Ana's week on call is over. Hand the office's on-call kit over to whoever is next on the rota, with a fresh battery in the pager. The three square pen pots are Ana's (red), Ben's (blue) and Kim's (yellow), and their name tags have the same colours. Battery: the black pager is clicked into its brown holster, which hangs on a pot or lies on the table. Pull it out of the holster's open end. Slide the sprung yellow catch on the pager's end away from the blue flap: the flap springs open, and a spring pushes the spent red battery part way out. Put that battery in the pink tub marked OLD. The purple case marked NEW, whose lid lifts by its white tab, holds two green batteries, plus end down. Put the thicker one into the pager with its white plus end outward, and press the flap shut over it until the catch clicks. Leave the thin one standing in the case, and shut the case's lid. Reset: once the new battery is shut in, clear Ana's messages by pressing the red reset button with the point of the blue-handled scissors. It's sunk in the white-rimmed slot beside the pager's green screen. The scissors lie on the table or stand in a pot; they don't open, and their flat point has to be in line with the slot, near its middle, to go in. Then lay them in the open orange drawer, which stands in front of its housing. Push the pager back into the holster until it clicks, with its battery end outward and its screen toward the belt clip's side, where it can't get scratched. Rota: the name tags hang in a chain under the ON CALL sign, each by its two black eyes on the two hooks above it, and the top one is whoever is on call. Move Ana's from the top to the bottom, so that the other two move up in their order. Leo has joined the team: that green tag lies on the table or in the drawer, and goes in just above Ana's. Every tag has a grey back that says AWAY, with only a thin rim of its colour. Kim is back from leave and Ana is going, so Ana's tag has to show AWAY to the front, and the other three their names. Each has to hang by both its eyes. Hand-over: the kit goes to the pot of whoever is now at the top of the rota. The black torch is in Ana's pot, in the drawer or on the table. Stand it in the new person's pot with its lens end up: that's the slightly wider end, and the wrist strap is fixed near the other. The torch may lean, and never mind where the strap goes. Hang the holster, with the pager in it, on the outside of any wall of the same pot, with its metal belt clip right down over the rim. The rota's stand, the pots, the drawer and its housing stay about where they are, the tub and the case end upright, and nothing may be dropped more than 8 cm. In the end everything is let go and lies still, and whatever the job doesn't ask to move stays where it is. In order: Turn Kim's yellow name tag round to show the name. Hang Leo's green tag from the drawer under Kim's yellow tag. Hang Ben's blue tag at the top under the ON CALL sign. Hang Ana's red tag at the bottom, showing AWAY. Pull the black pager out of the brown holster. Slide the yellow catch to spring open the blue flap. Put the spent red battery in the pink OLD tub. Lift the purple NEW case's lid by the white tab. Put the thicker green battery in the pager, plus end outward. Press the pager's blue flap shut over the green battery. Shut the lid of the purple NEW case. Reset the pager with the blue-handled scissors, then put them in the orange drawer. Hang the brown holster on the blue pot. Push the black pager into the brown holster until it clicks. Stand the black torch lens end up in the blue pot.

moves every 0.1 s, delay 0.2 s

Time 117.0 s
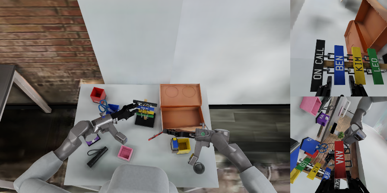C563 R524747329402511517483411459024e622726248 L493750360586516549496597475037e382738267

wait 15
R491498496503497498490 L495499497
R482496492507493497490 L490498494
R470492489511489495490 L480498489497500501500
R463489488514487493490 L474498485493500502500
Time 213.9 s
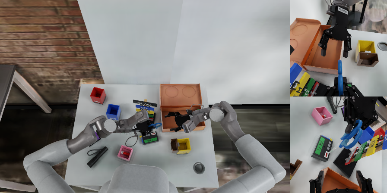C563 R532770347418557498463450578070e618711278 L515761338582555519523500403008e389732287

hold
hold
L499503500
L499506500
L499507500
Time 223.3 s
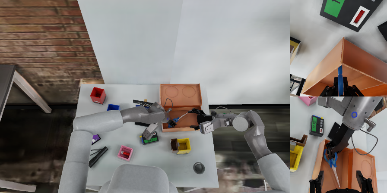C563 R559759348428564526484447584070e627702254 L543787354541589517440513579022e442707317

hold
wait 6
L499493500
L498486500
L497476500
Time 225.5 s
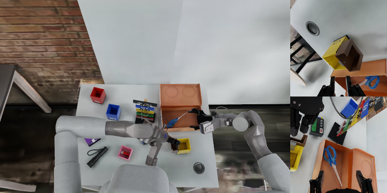C563 R559759348428564526484447584070e627702254 L542766315557582504425550544023e422708315

L487505481470481487500e462539475
L485508493469480488500
L485509497469480488500
L484511504470480489500
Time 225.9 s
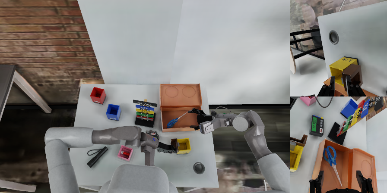C563 R559759348428564526484447584070e627702254 L537768307572568490431572496023e408721306

L484512507470480489500
L485513512469480489500
L485514514469480490500
L487515517469480491500
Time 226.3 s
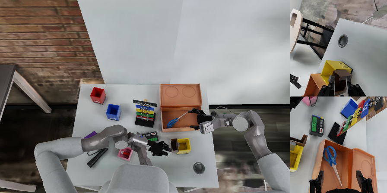C563 R559759348428564526484447584070e627702254 L532771308586549485452569446023e397731294

L489515517469480491500
L493515518470480491500
L496515516470480492500e500522476
L503515512472481494500e504523479
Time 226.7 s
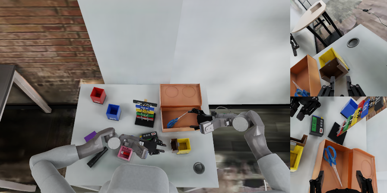C563 R559759348428564526484447584070e627702254 L528776316595530495484535408023e393739283

L510512507474482495500
L514506500482488497500
L514503496489493499500
L509499497495497499500
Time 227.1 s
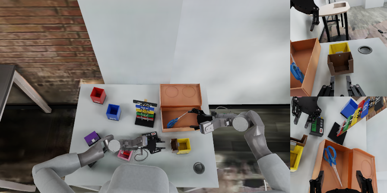C563 R559759348428564526484447584070e627702254 L530781318596525507506505400023e394745278

L504498499
L501498501
L501499501
L501499501
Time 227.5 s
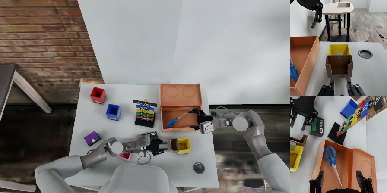C563 R559759348428564526484447584070e627702255 L532781318596525508509501400023e396747277

L501499501
L501499501
L501499501
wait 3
R491505504497498498500 L500499500500500500540
R482511508495496497500 L500499500500500500540
R468516514493492495500 L500500500500500500534
R464520517491491493500 L500500500500500500515
R459521518491490494500 L500500500500500500505
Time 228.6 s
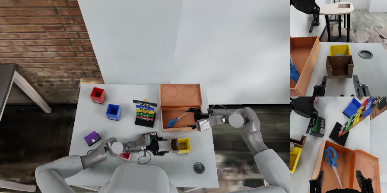C563 R554763351430569519478454586070e624704264 L532781318596525509509501400064e396747277

R460522517491490494500
R472525512494493496500
R483526507497496498500
R493524504
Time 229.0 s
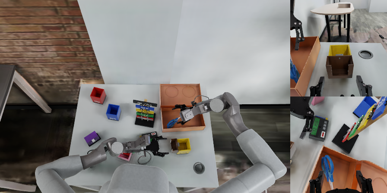C563 R540773359435576502464466587070e616708283 L532781318596525509509501400069e396747277

R494519503
R495511506 L503500500
R494505508 L505501501
R493502509 L508502501
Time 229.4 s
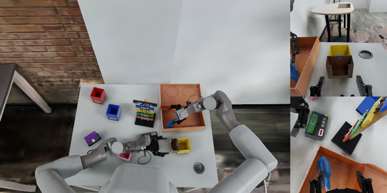C563 R538779361435576501463468587070e612710288 L533781318597525509509501400069e396748278

R493501509 L509503501499500501500
R493495507 L510503501
R493490505 L511503501
R494481499 L511504501
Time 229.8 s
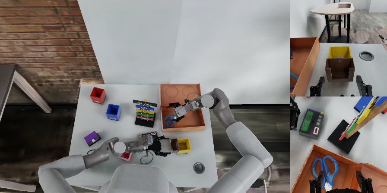C563 R536778364435576501463468587070e610710291 L537781318596525509509500400069e400749279

R495475493e506485496 L512503501
R496474491e508483494 L511503502
R499477492 L510503501
R499484494 L506503501
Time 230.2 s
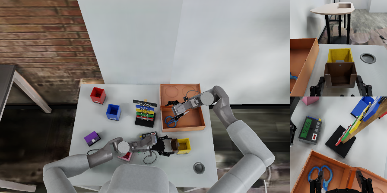C563 R535771363435576501463468587070e611707290 L541782319597525508509500400069e403751280

R499489495 L504502500
R498495497 L502501501
R499498498
hold
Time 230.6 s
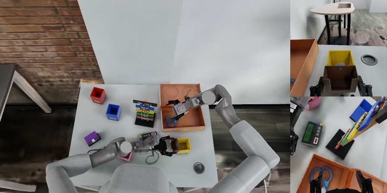C563 R534766361435576501463468587070e612704289 L543783319597525508509500400069e405752281

hold
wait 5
L500500500500500500460
L500500500500500500460
L500500500500500500460
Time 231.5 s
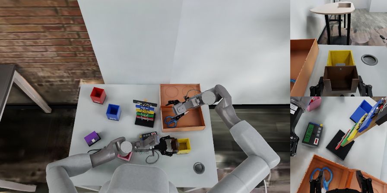C563 R534766361435576500463468587070e612704289 L543783319596525508509500400063e405752281

L500500500500500500460
L500500500500500500460
hold
hold
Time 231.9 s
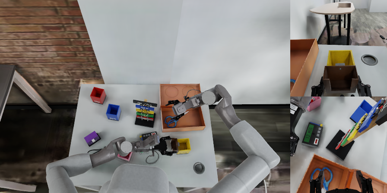C563 R534766361435576500463468587070e612704289 L543783319596525508509500400063e405751281

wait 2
L500494500
L500488500
L500479500
L499475501
R496504495500502497500 L499472501
R493509490499505495500e504492496 L498471502500498498490
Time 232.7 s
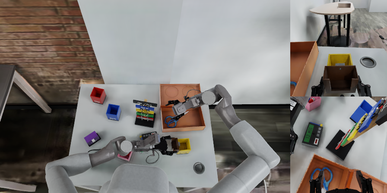C563 R534766361435576500463468587070e613704288 L543777318596526508508500400063e403750281

R489512483499506493500e505492494 L482472503498494492490
R489514478499506492500 L466476503496492488490
R485512475499504493500 L453490501494492490490
R486511474498503493500 L449495499494494492490e464486463
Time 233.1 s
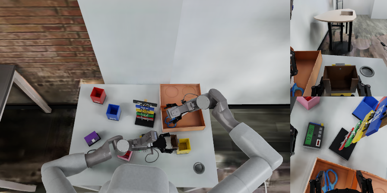C563 R530771354444583505468473591070e614702287 L534766320598515515516494401063e395747276

R485509474499502494500 L447499497495496494490
R485509474499501494500 L447500497496496495490
R485509474498500494500 L448502495496497495490
R483508475498500494500 L448503494496498495490
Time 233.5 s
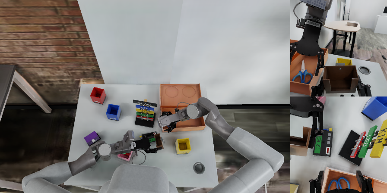C563 R525775345451587505470478593070e614702286 L516764319598508520520487403063e384740265

R480509476498500494500 L448505493496498496490
R479511477497500493500 L448507493496497497490
R478514481495501492500 L448507490497497496490
R476516485494503491500 L449506488497498496490
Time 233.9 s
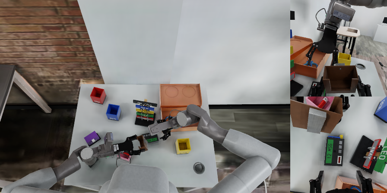C563 R519778335460592502470484594070e611702291 L496765316598501522522479405063e374728256

R478517494494505490500 L454507486497499497490
R480518500494506490500e467511527 L459506485498499496490
R486514503495505493500e475510519 L471505487499499497490
R489509502497503496500 L481505491499499499490
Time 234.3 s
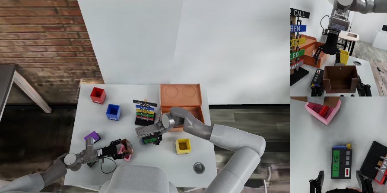C563 R510785332474596496476498597070e601704301 L476766311597494524522475406063e370718250

R496505502 L491502495
R498502500 L496501498
hold
hold
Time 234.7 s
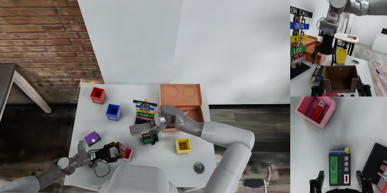C563 R508787333476597495478500598070e595706304 L472767309597493525522474406063e369715249

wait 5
R495509499
R492517498
R494514498
R495511499
R494511500
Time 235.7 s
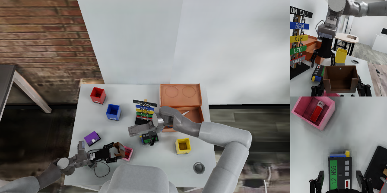C563 R506791332477597494478501598070e594708305 L472767309597493525522474406063e369715249

R495511499
R497507500
R497505501
R497506500
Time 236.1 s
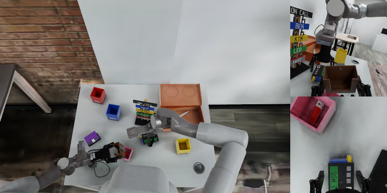C563 R504795332477597494479501598070e592710306 L472767309597493525522474406063e369715249

R497507500
R497507500
R496507500
R497504500
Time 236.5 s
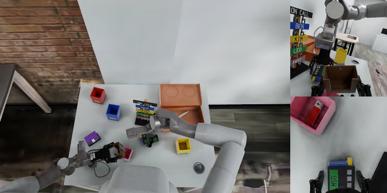C563 R504797332477597494479501598070e591711306 L472767309597493525522474406063e369715249

hold
hold
hold
hold
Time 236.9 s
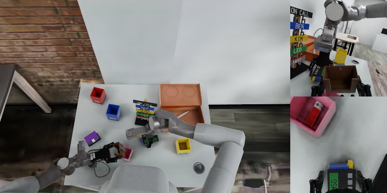C563 R503798332477597495478500598070e590712306 L472767309597493525522474406063e369715249

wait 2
R500500500500499501460
R500500500500499501460
R502501500500501500460
R502501500500501499460
R502501500500500499460
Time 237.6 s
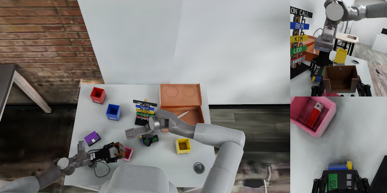C563 R502798332476597495477500597056e590712306 L472767309597493525522474406063e369715249

R502501500499500500460
hold
hold
hold
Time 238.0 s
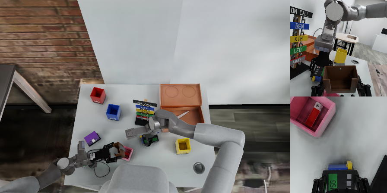C563 R502798332476597494477500597056e591712306 L472767309597493525522474406063e369715249

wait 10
R502491500
R502482500
R496467497500500504490
R492458494499501507490
R487453490497502513490
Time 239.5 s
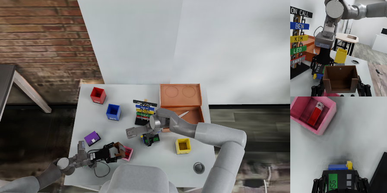C563 R503792331475596493478502598056e593710305 L472767309597493525522474406063e369715249

R481451487496502517490
R476453486496503518490
R472455486496503518490
R469458486495503518490
